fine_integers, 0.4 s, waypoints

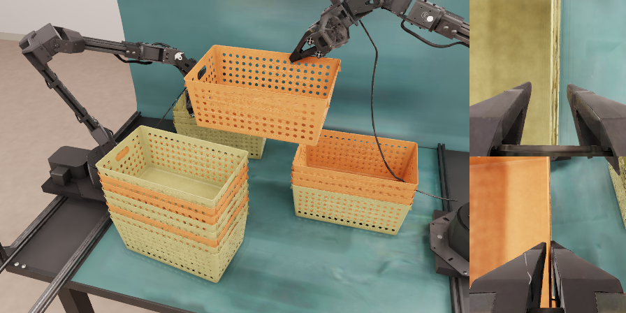R 53 -15 429, -5 78 -62, 99 -3 -12, 2. L 203 229 162, 19 -41 -89, -98 -10 -16, 26. Camera -789 -166 807, 75 26 -60, 30 -95 -4
5269,-1528,42853,-17295,-15808,-7029,170,20311,22940,16169,21170,-19808,6413,2623

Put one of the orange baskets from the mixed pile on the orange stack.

8584,-6524,41638,-17308,-15785,-6755,0,20309,22946,19005,21160,-19814,6426,2630
